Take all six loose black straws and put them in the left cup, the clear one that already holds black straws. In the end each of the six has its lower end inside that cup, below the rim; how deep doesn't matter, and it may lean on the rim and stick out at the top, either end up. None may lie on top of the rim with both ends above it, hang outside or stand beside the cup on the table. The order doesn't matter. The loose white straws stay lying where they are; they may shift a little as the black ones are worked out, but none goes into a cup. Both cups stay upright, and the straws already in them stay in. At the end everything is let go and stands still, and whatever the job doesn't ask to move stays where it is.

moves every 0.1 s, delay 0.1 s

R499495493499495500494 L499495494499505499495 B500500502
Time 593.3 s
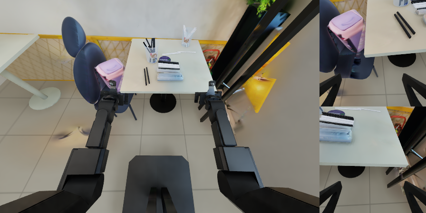C560 R575628352510552585599486496099e580605233 L438630350493555583599515499099e428605232

R496488488499490501494 L499489488499509499494
R501479478499486500485 L492478480499513499485
R500476473498483499489 L492473476499516498489
R501471471498482499483 L490468476500517499483
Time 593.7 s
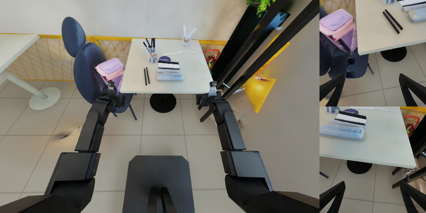C560 R570623343487556582597491521079e590602228 L439624342514559579596510475080e418601227

R501470473499482500490 L492468476500517499489
R502470473500482499484 L492469476500517499483
R501473472498482499490 L493471475499518499490
R501474472498482499483 L492473475498518499483
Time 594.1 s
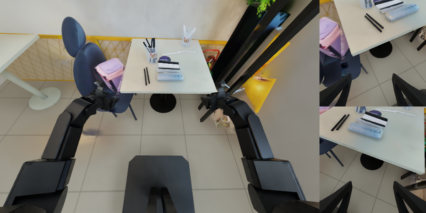C560 R569614333467558574590495544059e602596223 L438614333534560572588507453059e404593223

R501474473499482499490 L493473476498517499489
R501475472498482499484 L493474476499517499483
R500477472497481499490 L495473475499518499490
R500476473498481499483 L493475475498517499483
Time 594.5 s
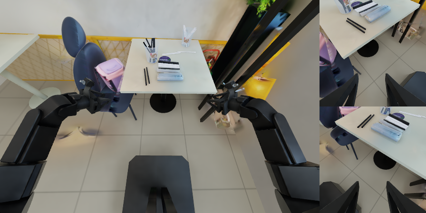C560 R567604322446560560574500567037e615586221 L436604322554561558572502431037e390581221

R499477473498482499490 L493474476498517499489
R499488483498489498495 L495486486498510500494
R500498494499496498500 L496497496
R497503498 L502502500
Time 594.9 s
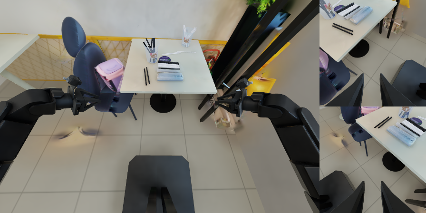C560 R568597316438561549563500578025e624578221 L434597316561563548560502420025e381571221

R497502499 L503502499
R497501499 L503502499
R497501499 L503501500
R498501499 L503502499
L502501500
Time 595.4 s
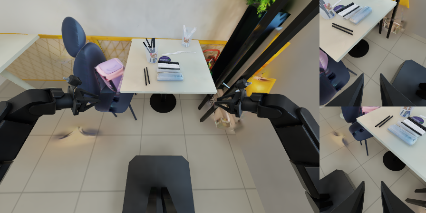C560 R568597316438562549562501578025e624577221 L434597316562562548560501420025e381571222

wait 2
B505500500
B510500500
B515500500
B518500500
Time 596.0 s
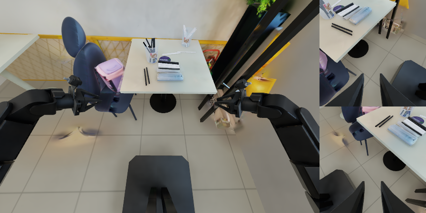C560 R568597316438562549562501578025e624577222 L435597317562562548560501420025e381572223

B520500500
B520500500
B520500500
B520499500
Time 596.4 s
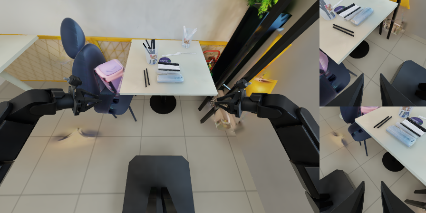C560 R570597316438562549562501578025e626578222 L437597316562562548560501420025e384572221

B520499500
B520499500
B520499500
B520499500
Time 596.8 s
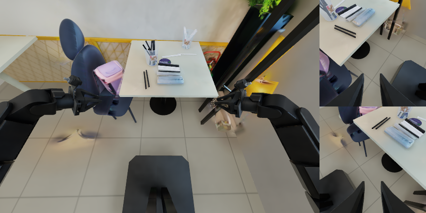C560 R567597316438562548562501579025e624578222 L434597316562562548561501421025e381572221

B520499500
B520499500
B520499500
B521499500
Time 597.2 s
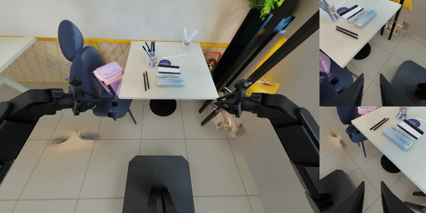C561 R567596314438561549562501578025e624576220 L434596315562562548560501420025e381570221

B521499500
B521498500
B520498500
B520498500
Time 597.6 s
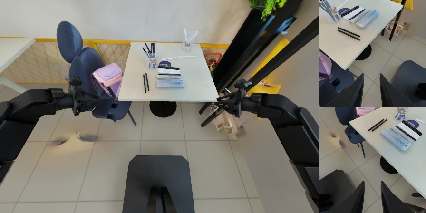C560 R568599313438561548562501579025e625579219 L435599313562562548561501420025e383573218

B520498500
B520498500
B520499500
B520499500
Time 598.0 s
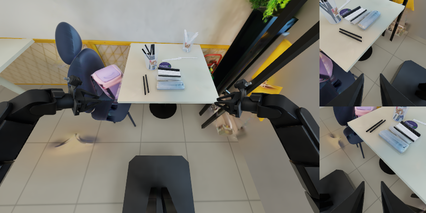C560 R568597318437561548561501579025e626577224 L435596316562562549561501421025e383571221

B520499500
B520498500
B520498500
B520498500
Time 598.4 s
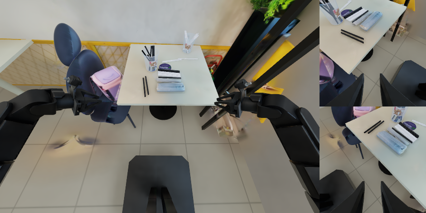C560 R568598316438561548562501579025e626579222 L435598315562562548561501421025e383573220

B521498500
B521499500
B521499500
B520499500
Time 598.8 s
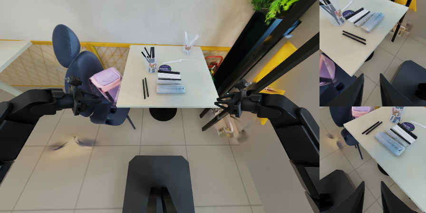C560 R567597316438561548562501579025e624577223 L434597316562562548561501421025e382571221

B520498500
B520498500
B520498500
B520498500
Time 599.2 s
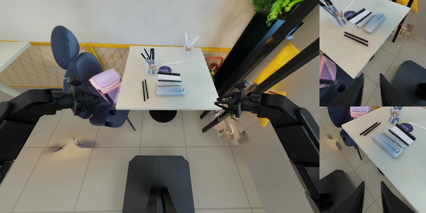C561 R565599313437561548561501579025e622580219 L432599312562562548561501421025e379574217

B520498500
B520498500
B520499500
B520499500
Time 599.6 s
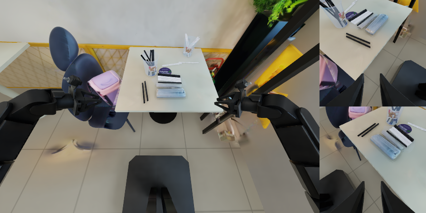C560 R569598316438561549562501578025e626578222 L436598316562562548561501420025e383572222

B520499500
B521499500
B521498500
B521498500
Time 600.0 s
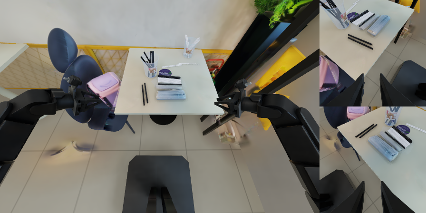C560 R567599315438561549563501578025e623579221 L434598316563562547560501420025e381573222

B520498500
B520498500
B520498500
B520498500
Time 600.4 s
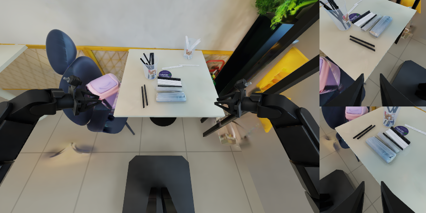C560 R569599316438561549562501578025e626579222 L436598316562562548561501420025e383573222

B520498500
B520499500
B520499500
B520499500
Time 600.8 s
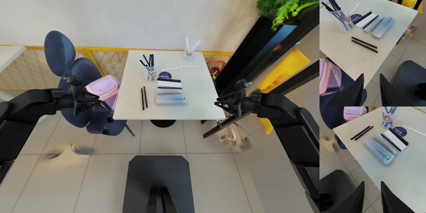C560 R569597317438561548562501579025e626577223 L436597316562562548561501421025e384571221

B520499500
B520498500
B520498500
B521498500
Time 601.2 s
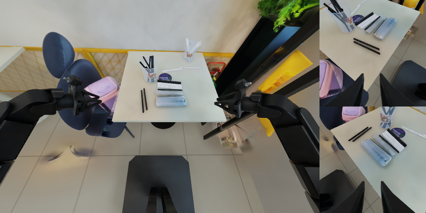C560 R566601316438561548562501579025e624581223 L433601316562562548561501421025e381575221

B521498500
B521498500
B520499500
B520499500
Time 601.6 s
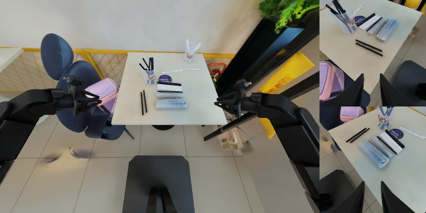C561 R568598312438561549563501578025e624578218 L435598314563562547560501420025e381572220

B520499500
B520498500
B520498500
B520498500
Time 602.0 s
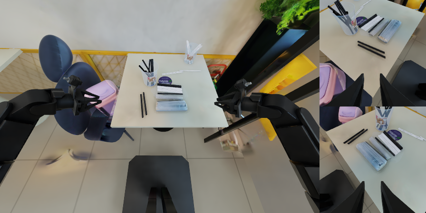C560 R563600314438561548562501579025e621580220 L430600314562562548561501421025e378574219

B520498500
B520498500
B520499500
B520499500
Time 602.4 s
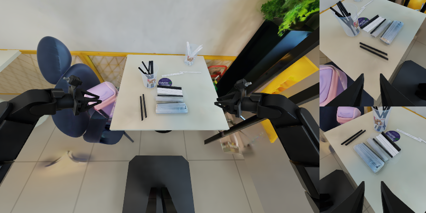C560 R572599316438561548562501579025e629579222 L439599316562562548561501420025e387573221

B520499500
B521498499
B521498500
B521498500
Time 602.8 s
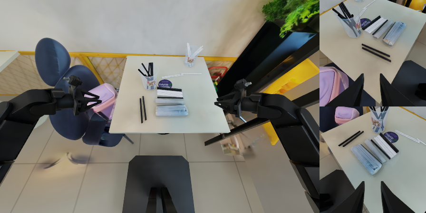C560 R568595313438561548562501579025e625575219 L435594312562562548561501421025e383569217

B520498500
B520498500
B520498500
B520499500
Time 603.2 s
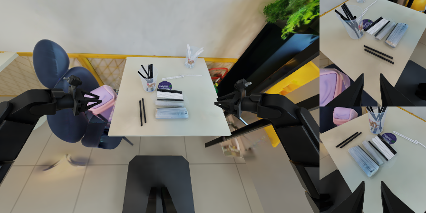C560 R569599314438561548561501579025e626579221 L436599314562562548561501421025e383573218

B520499500
B520499500
B520499500
B520498500
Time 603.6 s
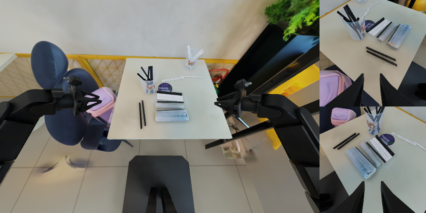C560 R570599317438561549562501578025e627579223 L437599317562562548560501420025e384574223

B520498500
B520498500
B521498500
B521498500
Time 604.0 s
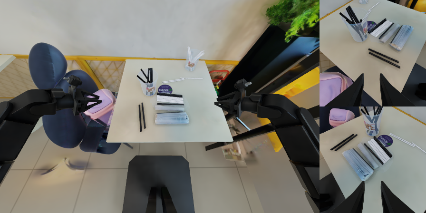C560 R570597319438561549562501578025e627577225 L437596320563562548560501420025e384571226

B521498500
B520499500
B520499500
B520499500
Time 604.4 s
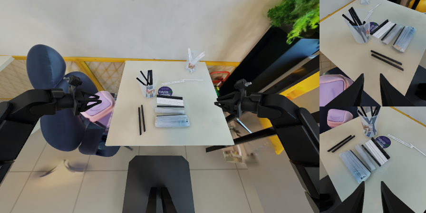C560 R568598316438561548562501579025e625579223 L435598316562562548561501421025e383573221

B520499500
B520498500
B520498500
B520498500
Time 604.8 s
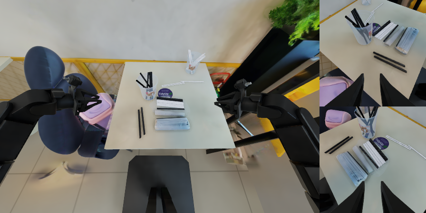C560 R569599314438561549562501578025e626579220 L436598315562562548560501420025e383573220

B520498500
B520498500
B520498500
B520498500
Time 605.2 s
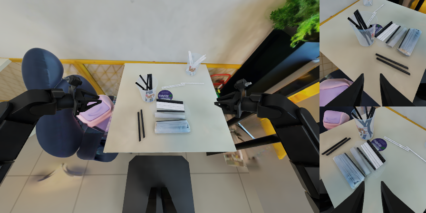C560 R567603318438561549562501578025e623583224 L434603319563562548560501420025e381577224

B521499500
B521499500
B521499500
B520499500
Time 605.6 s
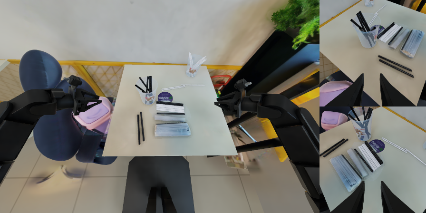C560 R566600311438561548562501579025e623580217 L433599311562562548561501421025e380574216

B520498500
B520498499
B520498499
B520498500
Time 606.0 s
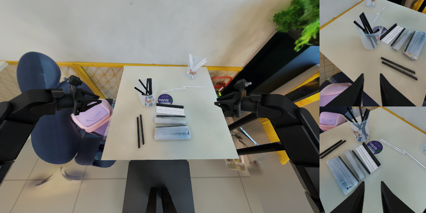C560 R568598316438561548562501579025e625578222 L435597316562562548561501420025e382572221

B520498500
B520499500
B520499500
B520499500
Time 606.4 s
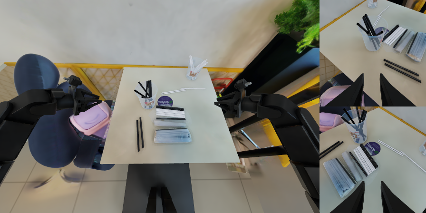C561 R567600315437561548561501579025e626580222 L435599313562562549562501421025e383574218

B521498500
B521498500
B521498500
B520498500
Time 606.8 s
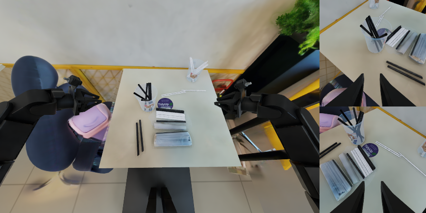C560 R568597315438561549562501578025e625577221 L435596315562562548560501420025e382571221

B520498500
B520499500
B515499500
B510499500
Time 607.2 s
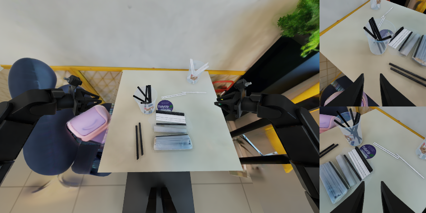C560 R569599314438561548562501579025e626579220 L436599314562562548561501420025e383573219

B506499500
hold
hold
hold
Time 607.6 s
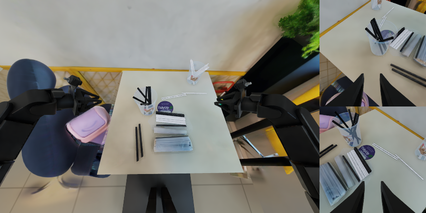C560 R567599315438562548561500579025e625579222 L435599315562562548561501421025e382573220

hold
R495503497501496497500
R490506495501492495500
R483508492502487493500
R481507493503484491500
R480508492502483490500
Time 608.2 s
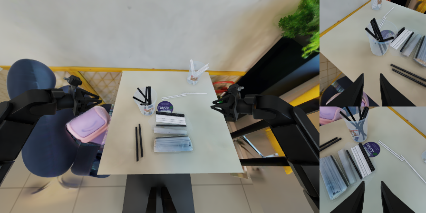C560 R561603311436566539548495588025e625579225 L435599315562562548561501421025e382573220

R480509492502483490500
R481508491503483490500
R481509491503483490500
R479508491503483490500
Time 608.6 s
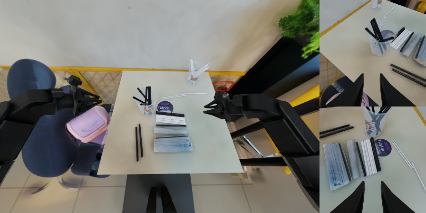C560 R554607307438574525524487596025e624579233 L435599315562562548561501421025e382573220

R479508492503483490500
R476507491502483491500
R476508491502483491500
R477508491503482492500
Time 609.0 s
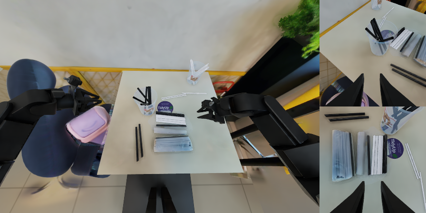C560 R545612301446583511495483598025e622579244 L435599315562562548561501421025e382573220

R477508491503482492500
R476509491503483491500
R477509492503483491500
R476509490503482491500
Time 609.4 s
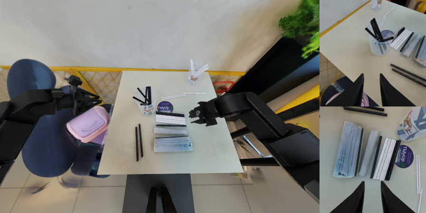C560 R538616297454589503472482594025e618580253 L435599315562562548561501421025e382573220

R477510491503483491500
R476510491503483491500e485492538
R476511490503483491500e484488541
R479510491503482490500
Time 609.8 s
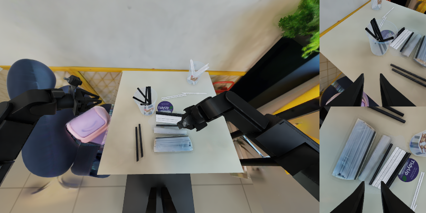C560 R529620293467594497448484584025e611580265 L435599315562562548561501421025e382573220

R476511489503482490500
R473512488503482491500
R474512489503482491500e469488541
R475512489503483491500e467483543
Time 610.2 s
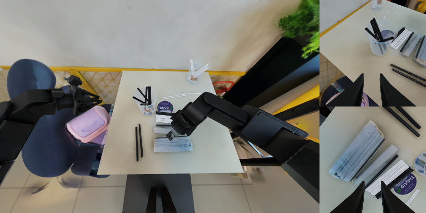C560 R519625286479598494427489568025e600578278 L435599315562562548561501421025e382573220

R478512493506482490500
R473514489505482491500
R471515485504482492500e451491530
R471514488505483493500e449486531
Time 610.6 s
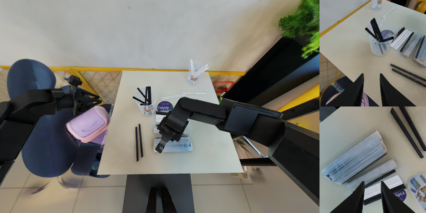C560 R507630280493600497410495544025e582575292 L435599315562562548561501421025e382573220

R474512494508483492500
R482510494505490495500
R479510489504490497500
R478513490506488496500e458489513
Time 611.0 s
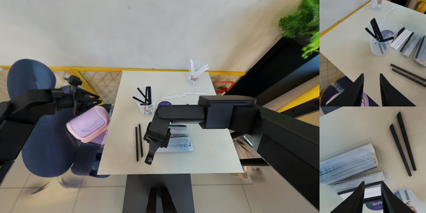C560 R499632277497600504404496529025e566572298 L435599315562562548561501421025e382573220

R476513486504489496500e454485514
R473507492507487497500
R474511495508488498500
R479514490506489497500e459496499
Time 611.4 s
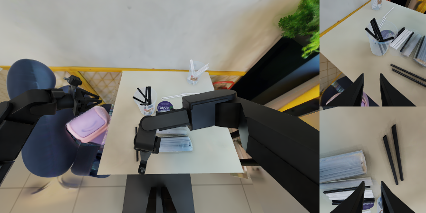C560 R488637273499599512401498512025e551570300 L435599315562562548561501421025e382573220

R476519485505488498500e458500495
R480522491508485498500
R489517496505491497500
R497520493503493498500
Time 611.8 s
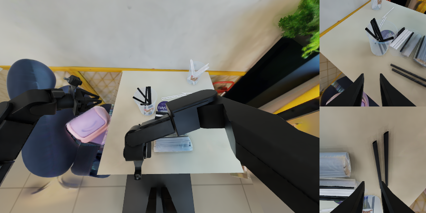C560 R479642268498598520400499494025e538570298 L435599315562562548561501421025e382573220

R500522498504492499500
R502522497503493498500
R500518496503493499500
R499514497502495499500
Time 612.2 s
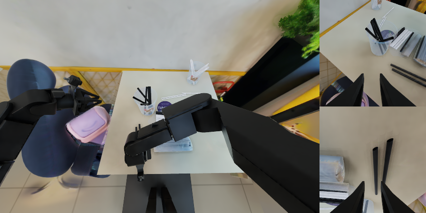C560 R479650268495597525401500483025e534572296 L435599315562562548561501421025e382573220

R501512498
R501511499
R501511499e503511493
R501511498e504512492
